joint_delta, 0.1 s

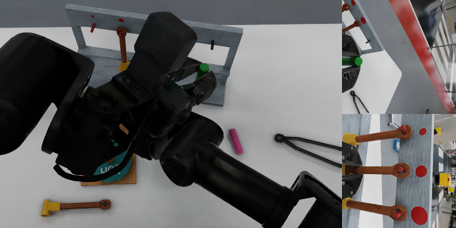R joints -41 -11 64 -79 -58 10 -57, 621 21 111, 91 0 -42, -1 -100 -2, 12. L joints -69 35 -54 -128 116 52 63, 439 -69 375, 62 -56 -55, -69 -73 -4, 15. Camera 147 2 865, 41 -4 -91, -2 -100 3

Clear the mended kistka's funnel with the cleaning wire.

R494506497517500498510488 L490498502505513502504485
